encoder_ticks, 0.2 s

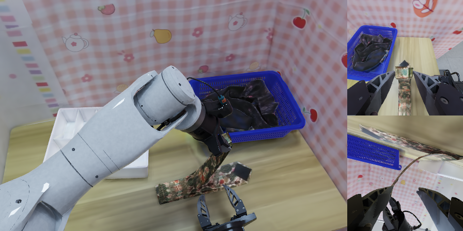R joints -136 -97 81 -117 155 16 10, 349 -135 119, 100 -1 0, 1 97 -23, 60. L joints 11 -79 -14 -78 -38 53 -48, 433 -181 228, -1 -61 -80, -100 1 0, 40. Camera 96 47 800, 61 -17 -78, -27 -96 0
504,946,2973,717,3806,2230,2165,60,2176,1154,1884,1166,1619,2648,1500,40

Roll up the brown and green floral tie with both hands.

511,980,2952,718,3820,2216,2193,60,2174,1155,1882,1165,1619,2649,1499,30
